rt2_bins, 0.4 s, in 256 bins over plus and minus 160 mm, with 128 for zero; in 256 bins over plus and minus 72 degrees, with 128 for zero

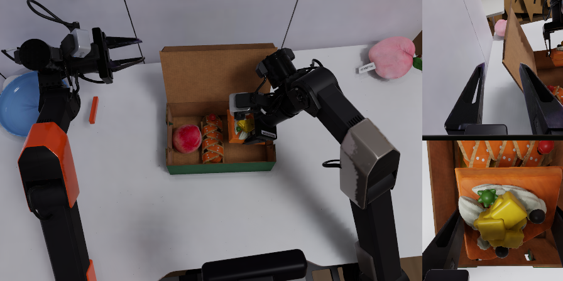R 374 -64 111, 4 52 -85, 100 -9 -1, 75. L 512 153 256, 8 -100 0, -97 -7 -25, 34. Camera 74 50 870, 34 -4 -94, -11 -99 0

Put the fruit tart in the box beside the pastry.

0 129 128 96 113 128 128 79 128 128 128 128 128 128 161
